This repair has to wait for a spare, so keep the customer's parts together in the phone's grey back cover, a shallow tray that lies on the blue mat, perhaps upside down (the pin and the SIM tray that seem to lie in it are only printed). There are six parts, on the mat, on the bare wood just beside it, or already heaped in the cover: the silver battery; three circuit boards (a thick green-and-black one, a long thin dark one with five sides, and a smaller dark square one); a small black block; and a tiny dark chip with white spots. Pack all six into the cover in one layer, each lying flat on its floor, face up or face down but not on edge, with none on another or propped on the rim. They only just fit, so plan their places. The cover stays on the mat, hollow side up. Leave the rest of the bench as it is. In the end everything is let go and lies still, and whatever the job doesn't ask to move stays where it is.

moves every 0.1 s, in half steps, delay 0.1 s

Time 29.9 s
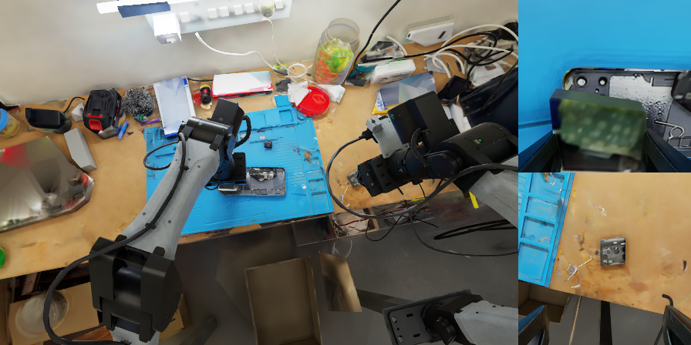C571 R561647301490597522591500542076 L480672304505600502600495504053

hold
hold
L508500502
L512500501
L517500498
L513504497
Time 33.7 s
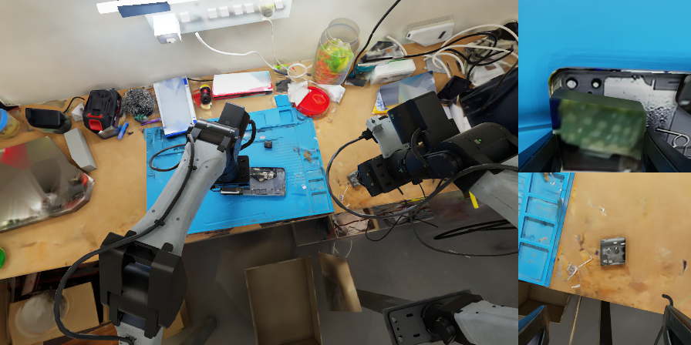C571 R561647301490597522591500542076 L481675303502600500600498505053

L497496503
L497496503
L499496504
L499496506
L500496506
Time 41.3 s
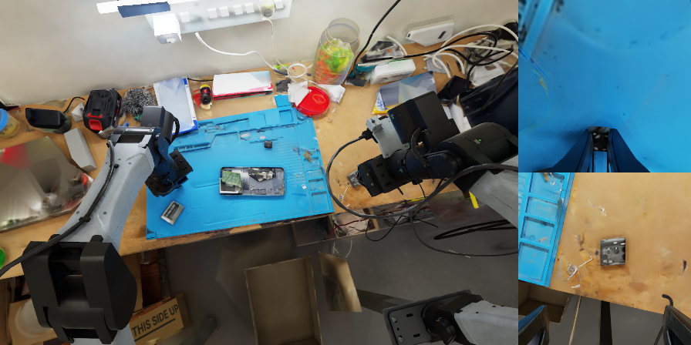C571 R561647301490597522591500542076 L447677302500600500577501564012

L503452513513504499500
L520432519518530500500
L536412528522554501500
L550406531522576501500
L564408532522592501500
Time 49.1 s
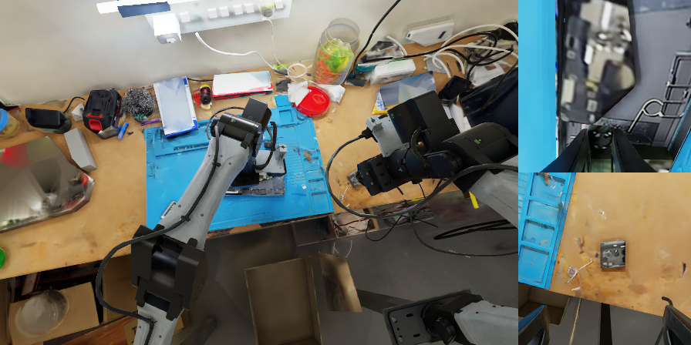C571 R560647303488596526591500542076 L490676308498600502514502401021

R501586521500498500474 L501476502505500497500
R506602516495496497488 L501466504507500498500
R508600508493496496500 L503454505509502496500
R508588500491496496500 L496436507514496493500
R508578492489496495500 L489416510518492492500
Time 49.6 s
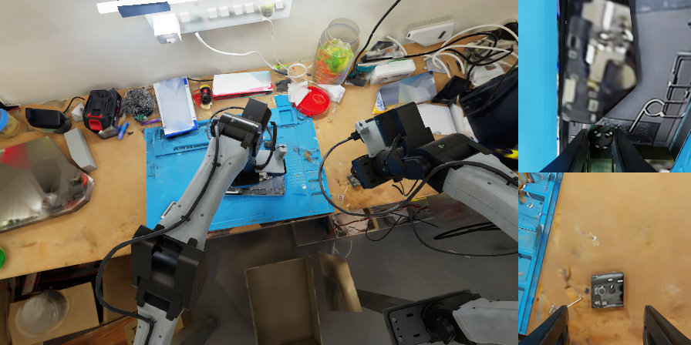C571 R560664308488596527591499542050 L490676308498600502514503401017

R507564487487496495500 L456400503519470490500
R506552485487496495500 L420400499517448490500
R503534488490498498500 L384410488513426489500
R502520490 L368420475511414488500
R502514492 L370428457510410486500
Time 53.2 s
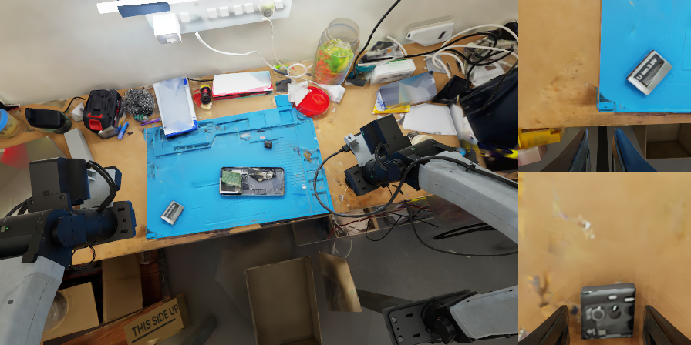C571 R561677306491598518590500544050 L430647275496597524599500517017

hold
hold
R500500500500500500476
R500500500500500500476
R500500500500500500489
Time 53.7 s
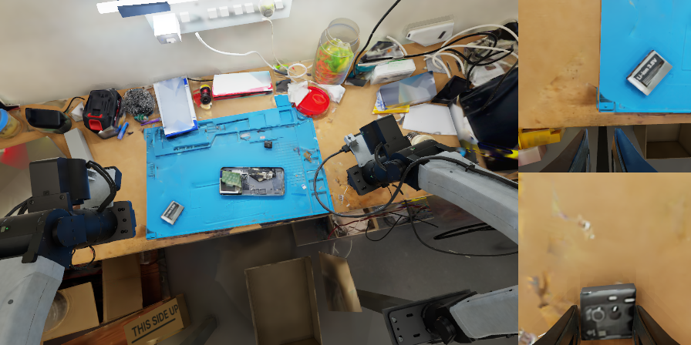C571 R561677306491598518590500544035 L430647275496597524599500517017

R500500500500500500494
R500500500500500500494
R500500500500500500494
R494478507506498501504
R488456514513498505500
R458434527519484507500
R429410538523470508500
R386406544523450506500
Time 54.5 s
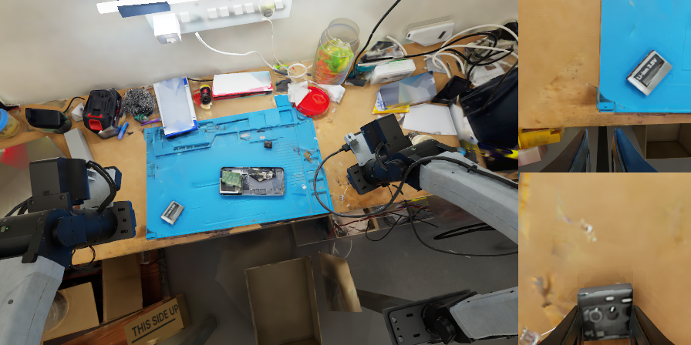C571 R558674308490597521588499548033 L430647275496597524599500517017

R360412541522438503500
R350440524516430500500
R347464509509428496500
R347474493507428496500
R343474486509426496500
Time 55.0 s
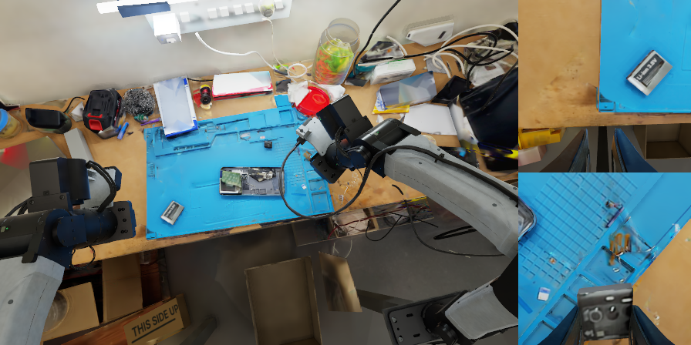C571 R533664313482596523563493577033 L430647275496597524599500517017

R348480473509428498500
R354486466507430498500
R372496460505436497500
R383500456504442499500
R407508458502452499500
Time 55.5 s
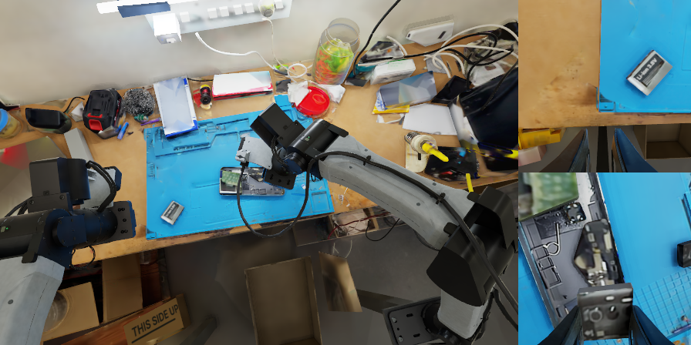C571 R505665307477596516523489597033 L430647275496597524599500517017

R423514462500460498500
R453520474497474497500
R473524483497484497500
R483508492498492500500
R485494492
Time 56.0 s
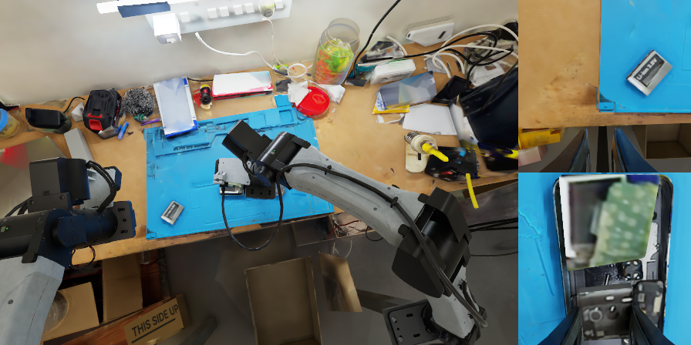C571 R495673301479597510503491600033 L430647275496597524599500517017

R485486494
R485484494
R485484494
R485484494
R485488494
R491492496
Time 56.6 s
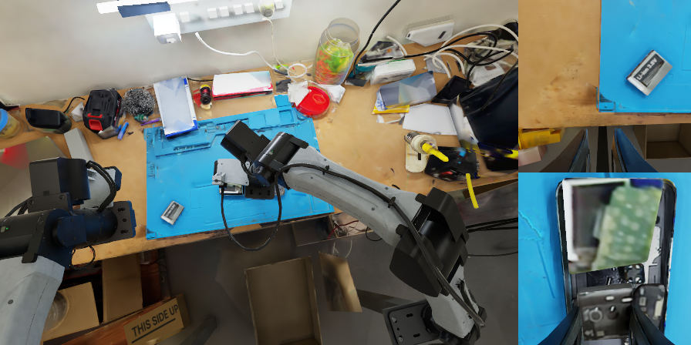C571 R494672301479597510502490599033 L430647275496597524599500517017

R495498497
R498500500
hold
hold
R500502498498500500500
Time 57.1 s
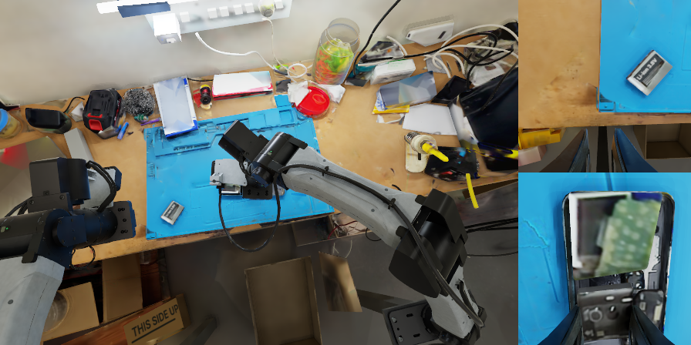C571 R493671301477597510501490600033 L430647275496597524599500517017

R503502495496500499500
R501506496
R500508498498500500500
R502514499497500497500
R502516499
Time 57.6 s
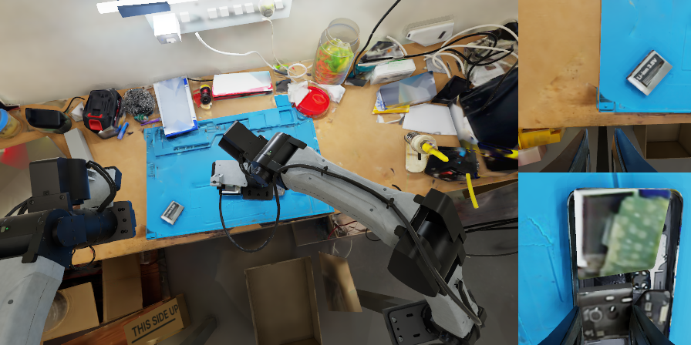C571 R493672300478597508501492600033 L430647275496597524599500517017

R500516500
R500512500
R502508499
R502506500
R502506500
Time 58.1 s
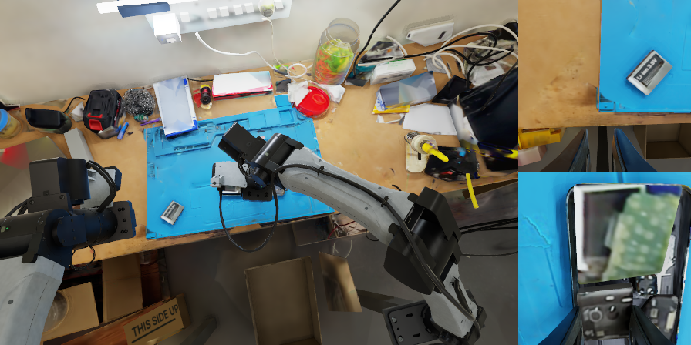C571 R493674300479598507501493600033 L430647275496597524599500517017

R502506500
R502506500
R502506500
R502506500
R502506499
R504506499
R505506497
R505506497
R504504499
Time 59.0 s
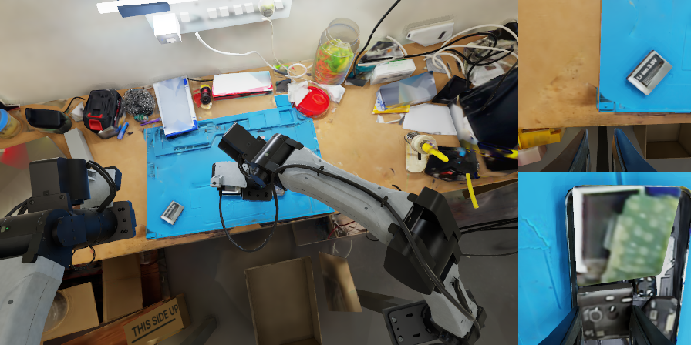C571 R493674300479598507501493600033 L430647275496597524599500517017

hold
hold
hold
R500498500500500498514 L508508508499486496500
R500500500500500498506 L516516518498470491500
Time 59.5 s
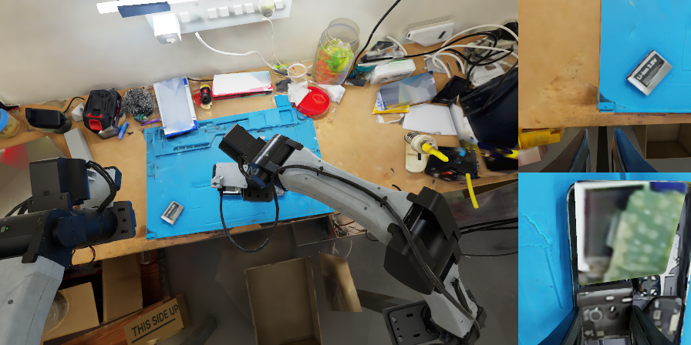C571 R494675300479598507501493600035 L430647275496597524598500518017

R500490502502500500500 L528534530494446484540
R497480503503500503500 L537552540489432479540
R495472503 L544560548489420479528
R495462505505500505500 L545556550491414479511
R500444510506504508500 L546558547490412483505
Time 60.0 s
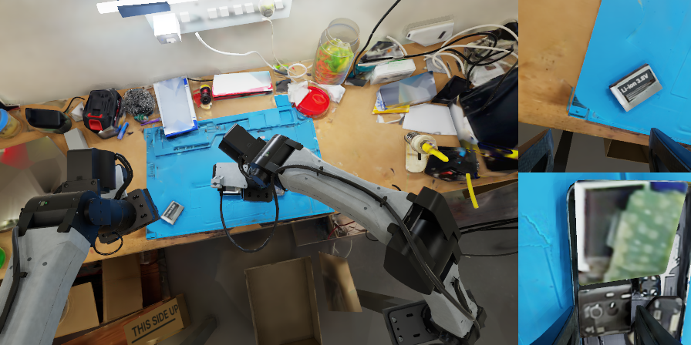C571 R494675300479598507501493600039 L436656278499599516587493549064

R506426516509506513500 L543562542487412484500
R537408526507522512500 L537560534488426489500
R568396533505536512500 L531556526487438493500
R602396544504552509500 L520546517489458495500
R625408544500562506500 L513540514490474498500
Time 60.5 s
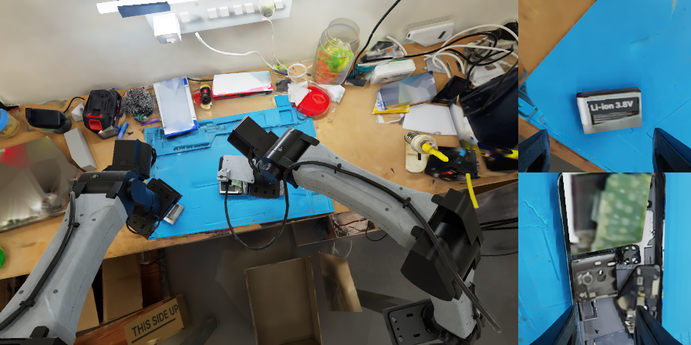C571 R501665303477597511513492599039 L444670282500600504555497584067

R636420532499568506500 L507524514496486499500
R641426523499570504500 L508512516500494500500
R644430511499572504500 L508506516
R645432507499574504500 L508506516
R641438496501574504500 L507506514
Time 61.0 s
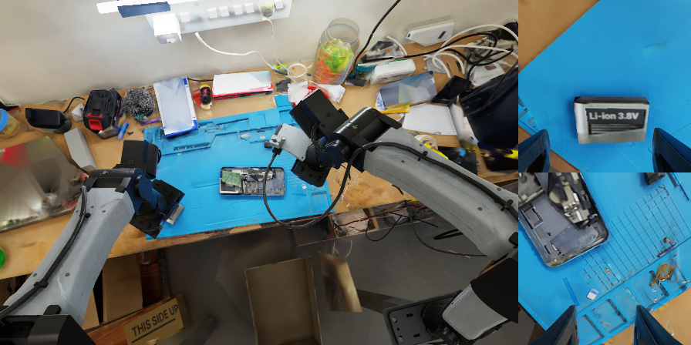C571 R526656307480597514549497587039 L444672282500600502550499587067

R637442489503572505500 L507506514
R624450481503568503500 L505504512
R614454479505562503500 L502502509
R596462479505554503500 L501500504
R586468476504550501500
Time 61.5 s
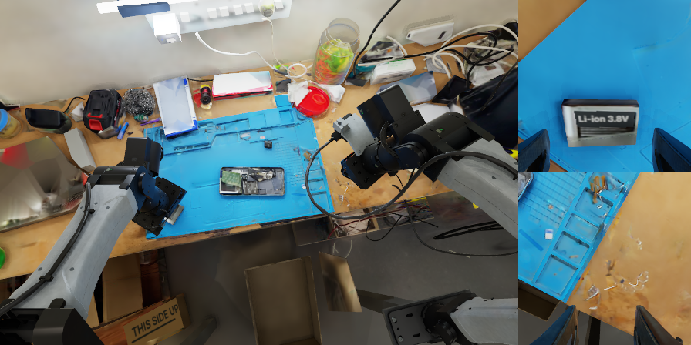C571 R552648303484597520582501557039 L445673284500600502550498587067

R562484482502538499500
R544498488499528496500
R530500495499518496500
R523494499501512496500
R518490500503510497500
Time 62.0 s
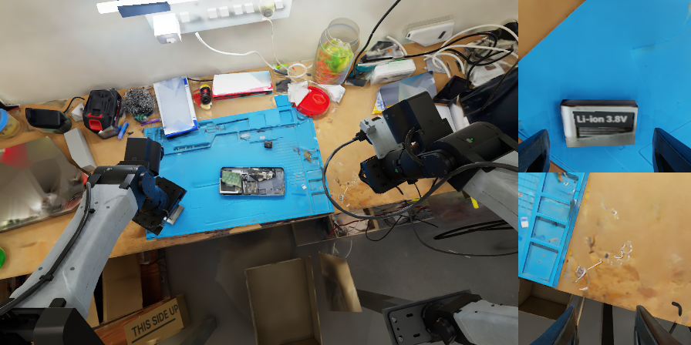C571 R559648301487597520589502545039 L445673284500600502550498587067

R517490498503508495500
R517490498503508495500
R517490498503506495500
R515490499503506497500
R510490500
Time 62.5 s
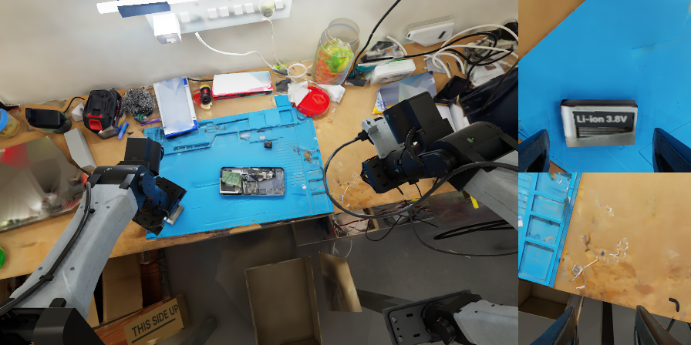C571 R560648300489597520590501544039 L445673284500600502550498587067

R506492501
R502496500
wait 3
L500502500
L500502498499500498500
L500508498
L500510498497502497500
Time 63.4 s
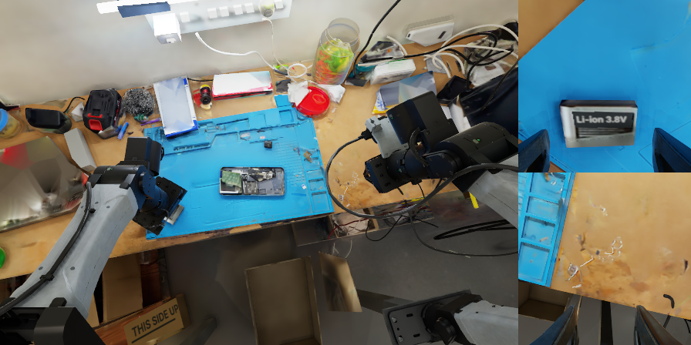C571 R561647300490597522591500542039 L445673284500600502550498587067

L501514496494502499500
L501518496
L501516496
L500514498497500497500
L501510496
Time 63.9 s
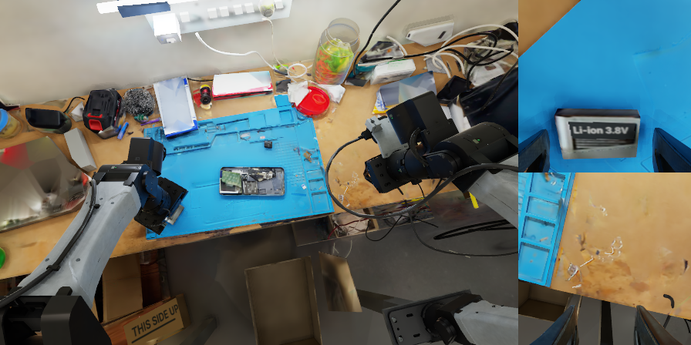C571 R561647300490597522591500542039 L445676284500600500550500587067

L501508496
hold
hold
hold
L500500498499500498477
L500500498499500498477
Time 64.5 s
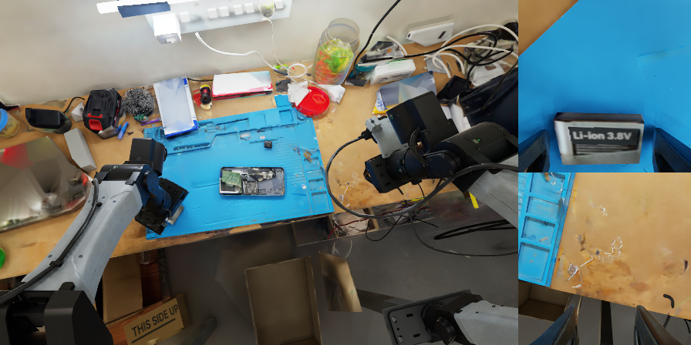C571 R561647300490597522591500542039 L445677284500600499550501587055

L502500499500502498489
L502500499500502500494
L503500497498502500494
L500500498500500500494
L502480507506502500504
L505458514513502499500
L526436535518514500500
L549412560525526500500
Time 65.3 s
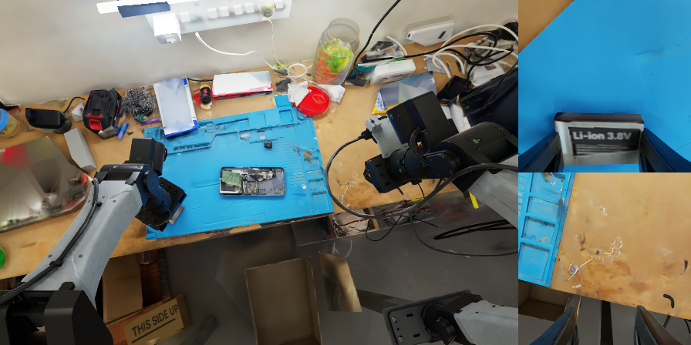C571 R561647300490597522591500542039 L445675285501600500551500586050

L584410577524542502500
L604422577520554503500
L619452567512560503500
L625482554503562505500
L631498539499562506500
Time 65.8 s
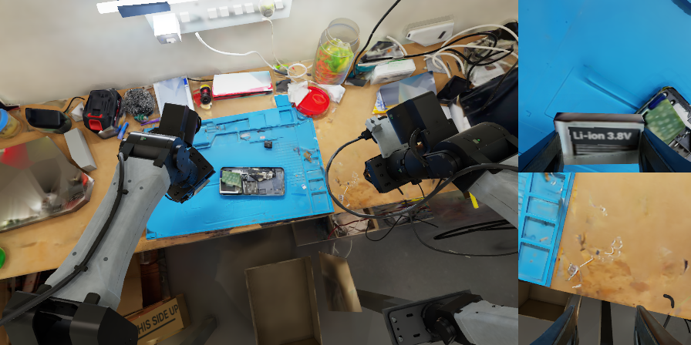C571 R561647300490597522591500542039 L467661300503599511577491563050

L634498533500564506500
L633504521502562507500
L631510510502560507500
L616520498500554506500
L601526490499550506500
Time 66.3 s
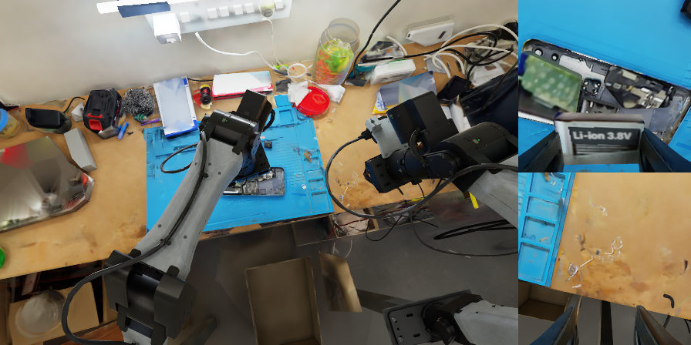C571 R561647300490597522591500542039 L497663304505600508596494526050

L573534487496538507500
L555542487494530507500
L527544490494518507500
L510542492494510507500
L499526496497506505500
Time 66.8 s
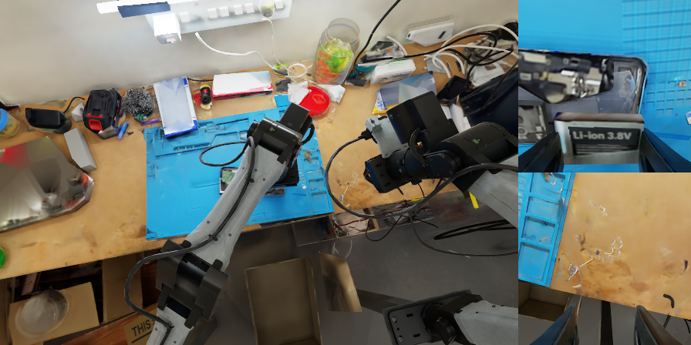C571 R561647300490597522591500542039 L508671301502600502600497507050

L499512498
L499506498
L499504498
L498504500
L498506500
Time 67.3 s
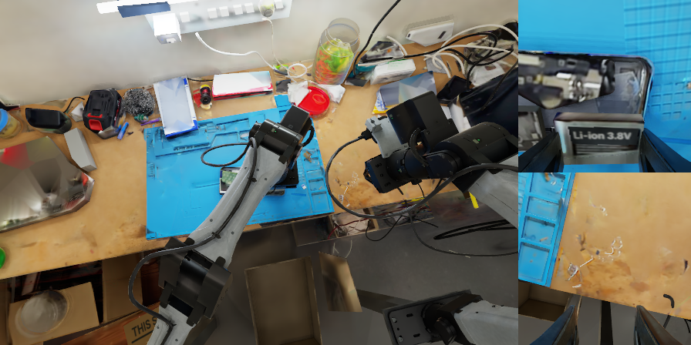C571 R561647300490597522591500542039 L508673301502600502600498506050

L498504500
L498504500
hold
hold
hold
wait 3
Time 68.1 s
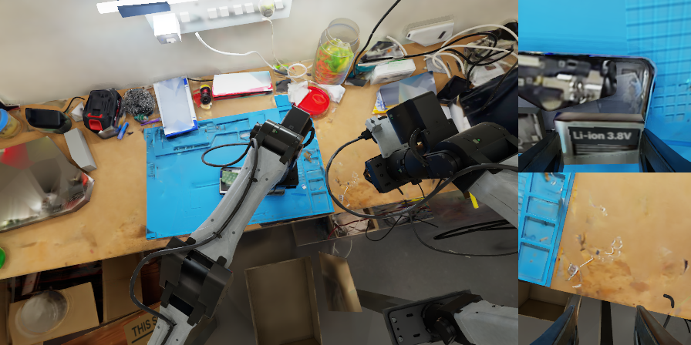C571 R561647300490597522591500542039 L507673301501600502600499506050

L501500496498500500500
L503500495496502499500
L503504495
L507504498
L505504497497502497500
L505508497
L504508499
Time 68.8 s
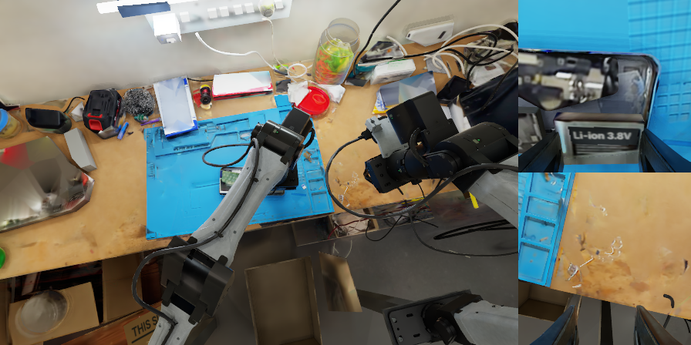C571 R561647300490597522591500542039 L507674301500600500600500504050

L506506500
L504500499
L505500497
L505500497
L505500497
L505500497
L505500497
L503500497
L501500496
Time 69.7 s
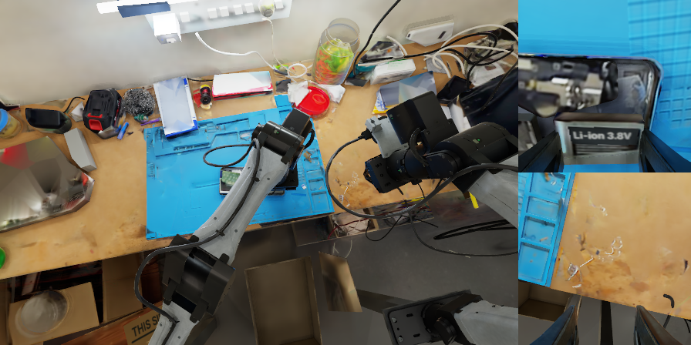C571 R561647300490597522591500542039 L507675301500600500600500504050

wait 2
L501498496
L502498492497500497500
L504498491495500497500
L505500487493498496500
L509500488493498494500
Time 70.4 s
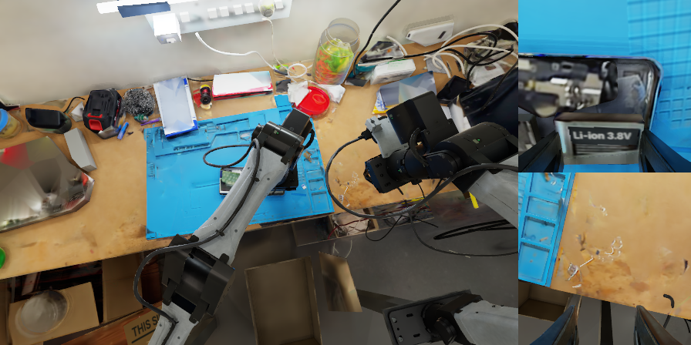C571 R561647300490597522591500542039 L507675301500600500600500504050

L509500490493498494500
L509500490493500494500
L509500490493500494500
L509500490493500494500
L509500490493498494500
L509500490493498494500
L509500490493498494500
L509500490495500495500
L511500488493498494500
L512498486491498494500
L511498490495498495500
L512500503
L505500503
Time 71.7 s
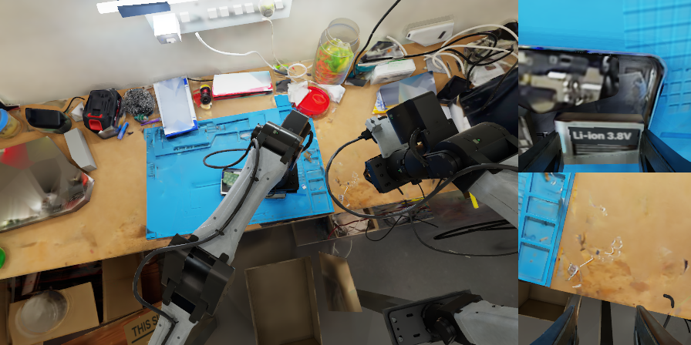C571 R561647300490597522591500542039 L509676298504600494600496504050

L503500505
L503500505
L501498504
L501500504
L501498504
L501498504
L501500504
L501498504
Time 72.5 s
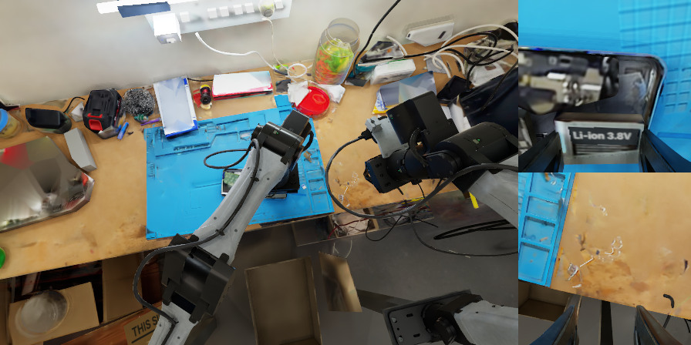C571 R561647300490597522591500542039 L509676298505600495600496505050

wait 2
L497498503
L497498503
L497498503
hold
L497498503
L499498504
L499498504
hold
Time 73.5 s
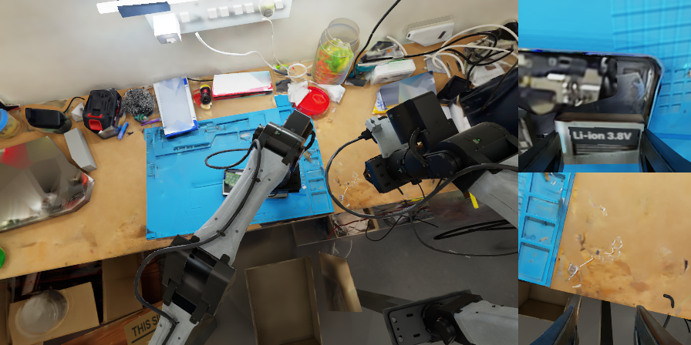C571 R561647300490597522591500542039 L510675299505600496600495505050

L498504500
L498504500
L498504500
L498504500
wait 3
L500500498499502498500
L503498497
L503500495497502497500
L504500493
L505500495
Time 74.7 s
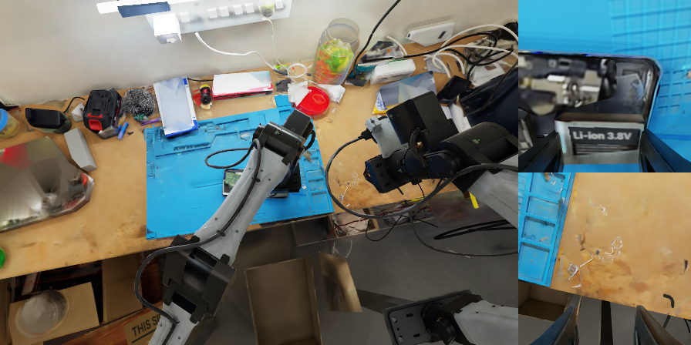C571 R561647300490597522591500542039 L510675298505600496600496505050

L505500497
L503500497
L505500497
L505500497
L503500497
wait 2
L501500496498500500514
L500500498498500500506
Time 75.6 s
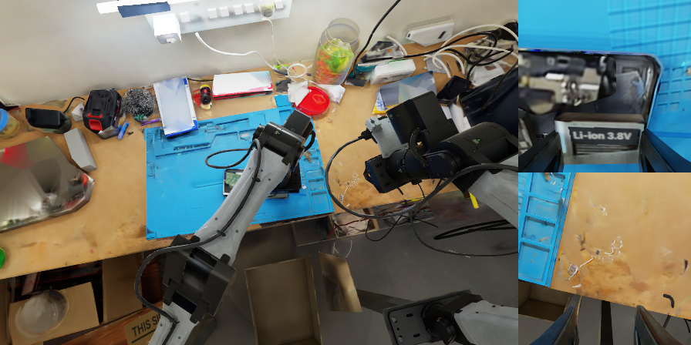C571 R561647300490597522591500542039 L510675298505600495600495504054

hold
hold
hold
hold
hold
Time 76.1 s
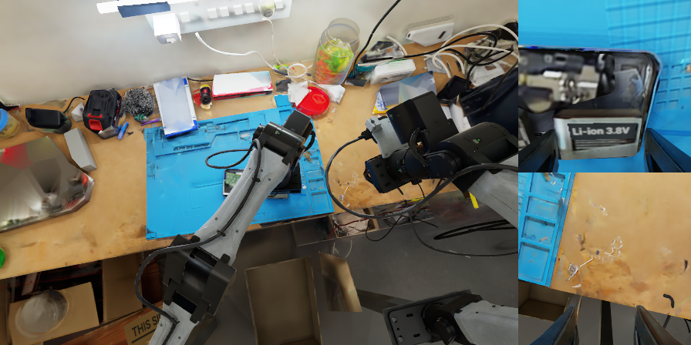C571 R561647300490597522591500542039 L510675298506600494600494504056

L501490502502500499500
L501482504505500497500
L501472504507500498500
L501464504507500496500
R484500513502490500500 L494446509510500494500
R469500525501482502500 L486426513514500493500
R438506551501468502500 L449408522518498492500
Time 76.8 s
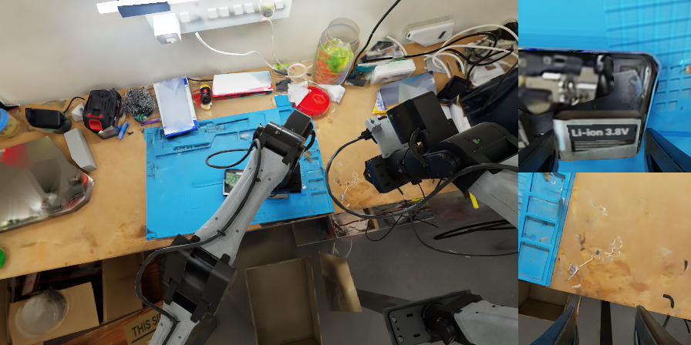C571 R561647301490597522590500543039 L510675298506600495600494504056

R412516573499456504500 L413398528520496495500
R383528580500442506493 L374404526519494497500
R367532578504432509493 L355420520516494500500
R356534573508428510500 L349432502514496503534
R351536568509426513500 L352440490513498505534
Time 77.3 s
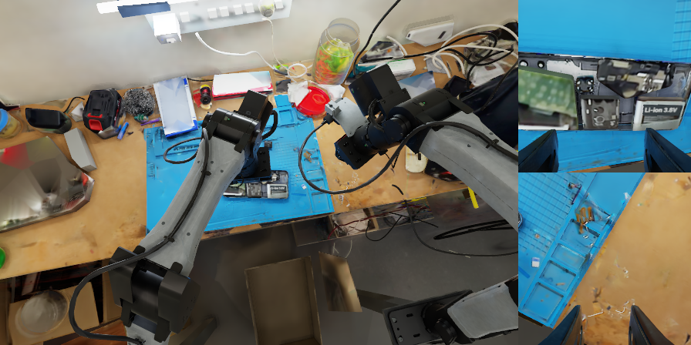C571 R541652317481597518571501570032 L488661303510599504599490509074

R351542560511426513500 L353442476515498506516
R354546550513426516500 L354442466517498508500
R365550538513430514500 L353444451518498511500
R374550526513434514500 L356446441518498511500
R395554515510444511500 L366452427517498513500
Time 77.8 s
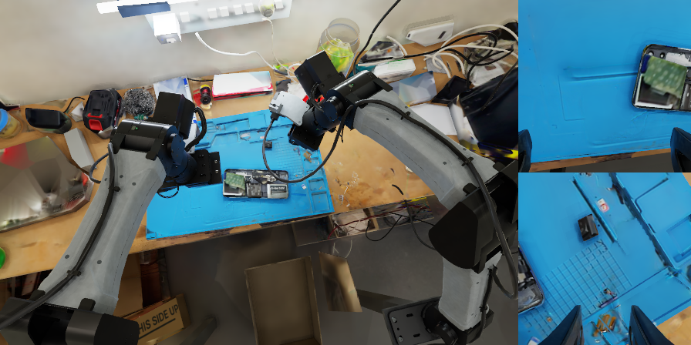C571 R516661329468594514535498594032 L458653296507599512599492513090

R412556507506452510500 L371456421519498513500
R440556500500468506500 L391462417517498515500
R460554496497480503500 L403468418517498515500
R472536495497488503500 L424476425515500514500
R474522498499492504500 L435482428513500514500
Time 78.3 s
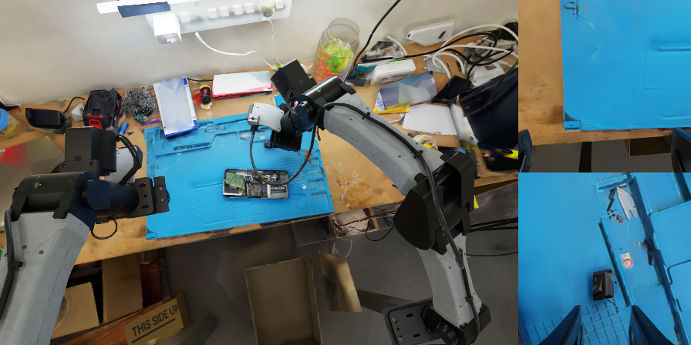C571 R508670330464593508517498598032 L438647283501598522598495517090

R474512498501494504500 L455496448505500512500
R476512498501494504500 L468510463500500508500
R476512496499494504500 L481514477499500506500
R478514497499496504500 L486508480
R481512495 L491502485
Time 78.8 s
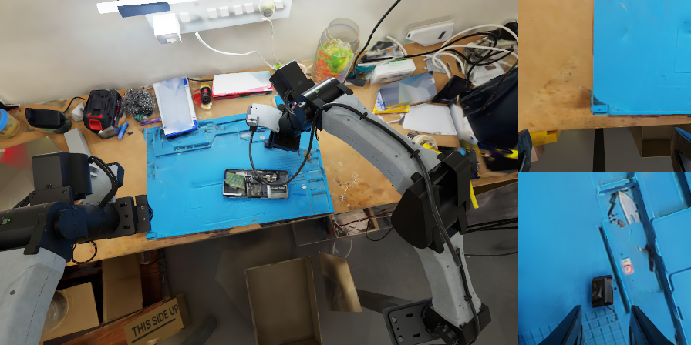C571 R507670330463593508516497599032 L432647276498597524599498516090

R489510495 L491500487
R496506499 L491500487
L491500487
L492496490
L495494495
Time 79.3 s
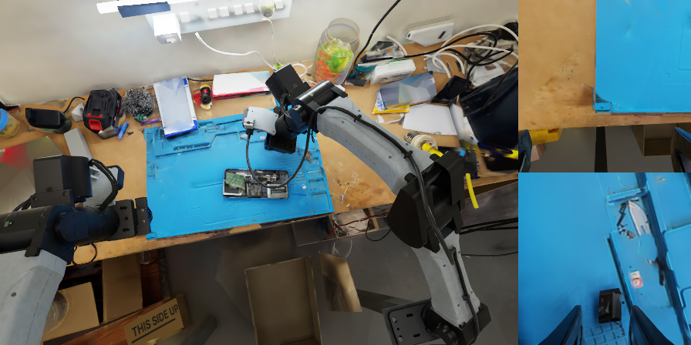C571 R505672329462592507514498599032 L431648275497597523599499516090

L497496497
hold
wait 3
R501502502
R503502505500502498500
R503506505
